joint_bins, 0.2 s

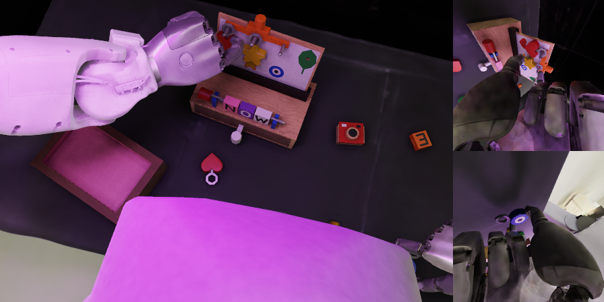R joints 130 -66 -95 103 -101 -35 31, 240 -296 48, -21 27 -94, -78 -62 0, 38, tips -51 -72 200, -48 -119 199, -26 -77 97, -6 -78 92, 12 -86 82. L joints 115 -44 -54 101 -143 -27 -28, 521 113 197, 72 -13 -68, 38 -75 54, 47, tips -51 69 197, -49 127 197, -27 81 94, -5 83 90, 13 89 80. Camera 174 24 794, 27 6 -96, 21 -98 0

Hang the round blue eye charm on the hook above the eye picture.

129 140 141 134 121 136 115 0 128 128 128 128 128 128 128 128 128 128 128 128 128 128 128 128 128 128 128 128 128 128 129 128 128 128 128 128 128 128 128 128 128 128 128 128 128 128
